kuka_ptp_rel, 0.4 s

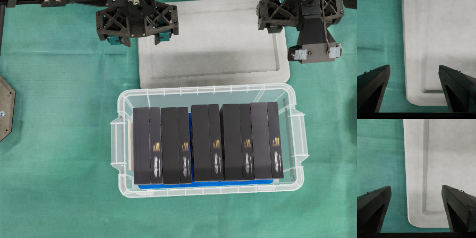R joints -35 3 35 0 53 -129, 177 -205 63, 0 -1 -100, -8 100 -1, 51. L joints 23 17 15 0 59 -72, 151 95 59, -1 0 -100, 9 -100 -1, 49. Camera -153 9 790, 18 1 -98, 1 -100 -1

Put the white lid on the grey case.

R: PTP_REL {A1 -0.09, A2 4.64, A3 2.50, A4 0.13, A5 -7.16, A6 0.49}
R: GRIP(49.8)
L: PTP_REL {A1 0.81, A2 4.04, A3 2.06, A4 -0.02, A5 -6.13, A6 0.67}
L: GRIP(49.9)
